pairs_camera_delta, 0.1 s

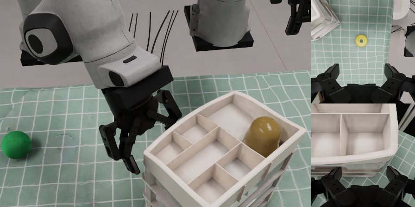R 0 92 632, 37 87 33, -77 48 -42, 85. L 237 -164 659, 2 62 79, -10 -78 62, 85. Camera 689, 0 -66 -75

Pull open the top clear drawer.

R: position x=-2 y=-1 z=+0 rotation rx=-0.1 ry=-0.1 rz=+0.1
